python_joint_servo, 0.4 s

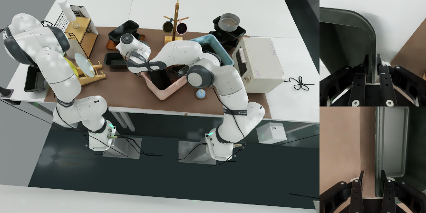R joints 42 50 20 -69 -31 131 -26, 464 271 49, 23 18 -96, 96 13 26, 36. L joints 19 25 24 -106 14 120 17, 360 893 48, -40 16 -90, 27 -92 -29, 18. Camera -272 -10 951, 41 3 -91, 8 -100 1
right.servo_j([0.741, 0.866, 0.354, -1.203, -0.533, 2.288, -0.449])
right.gripper.move(0.036)
left.servo_j([0.327, 0.441, 0.412, -1.846, 0.248, 2.086, 0.305])
left.gripper.move(0.018)

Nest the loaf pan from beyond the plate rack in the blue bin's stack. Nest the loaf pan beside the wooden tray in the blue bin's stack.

right.servo_j([0.756, 0.903, 0.341, -1.158, -0.543, 2.311, -0.445])
right.gripper.move(0.000)
left.servo_j([0.327, 0.441, 0.412, -1.850, 0.248, 2.091, 0.305])
left.gripper.move(0.000)
